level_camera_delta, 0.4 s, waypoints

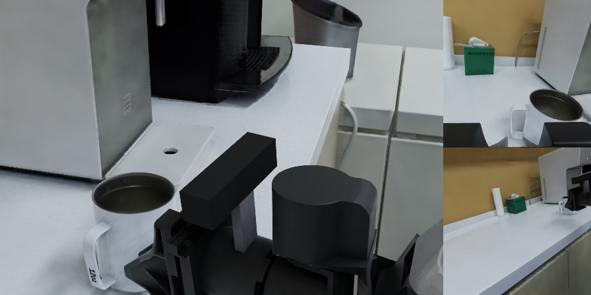R -72 370 501, -83 3 55, 54 -11 83, 18. Camera 435, 0 44 90, 100 0 0

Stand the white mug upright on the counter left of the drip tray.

R517484484501500502503
